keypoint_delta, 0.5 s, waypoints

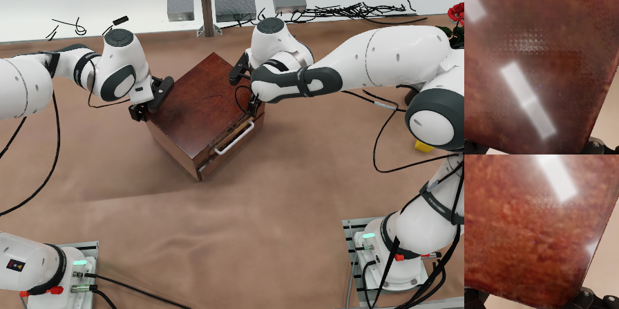R 83 938 617, -2 100 -3, 46 3 89, 88. L -289 937 605, 0 100 2, -44 2 -90, 88. Camera 1102, -1 91 42, 100 1 0

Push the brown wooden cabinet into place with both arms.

R482497436475495511504503481 L538493547496504517538493490
